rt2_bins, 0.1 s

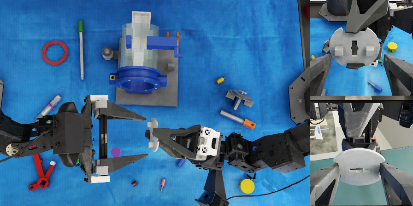R -109 -15 248, 17 95 25, -2 -24 97, 41. L -114 11 251, 6 -97 -25, -100 -5 -3, 56. Camera -168 -2 809, 21 -2 -98, 1 -100 2

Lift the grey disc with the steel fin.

0 128 128 128 128 128 128 255 128 127 128 128 128 128 0
